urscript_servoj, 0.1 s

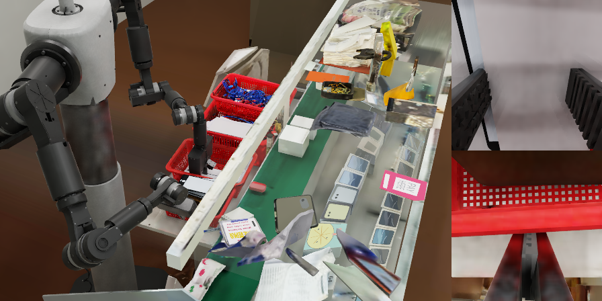R joints -56 54 22 -105 52 60 -15, 359 -166 56, 13 45 -88, 96 -27 0, 0. L joints -99 -101 151 -91 -2 105 -50, 375 84 22, 0 0 -100, -20 -98 0, 50. Camera 697 -1509 1366, -11 79 -60, 99 14 0
servoj([-0.9769, 0.9430, 0.3903, -1.8357, 0.9028, 1.0413, -0.2552]) # right
rq_move(255) # right
servoj([-1.7207, -1.7661, 2.6378, -1.5840, -0.0384, 1.8243, -0.8813]) # left
rq_move(96) # left

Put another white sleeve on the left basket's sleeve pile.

servoj([-0.9793, 0.9405, 0.3913, -1.8410, 0.9032, 1.0339, -0.2554]) # right
servoj([-1.7146, -1.7504, 2.6221, -1.6346, -0.0487, 1.8347, -0.8896]) # left
rq_move(115) # left
